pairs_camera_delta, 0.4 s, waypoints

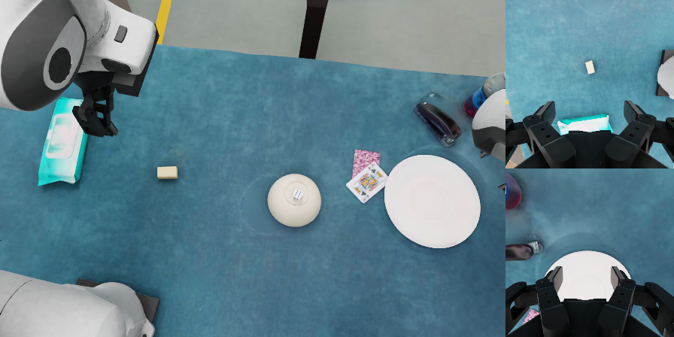R 471 1 814, 0 32 95, 36 88 -30, 60. L -204 -99 649, 0 34 94, -21 92 -33, 85. Camera 891, 0 -32 -95

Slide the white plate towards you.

R: position x=+36 y=+18 z=+98 rotation rx=-0.6 ry=+0.2 rz=-0.1 grip=-1
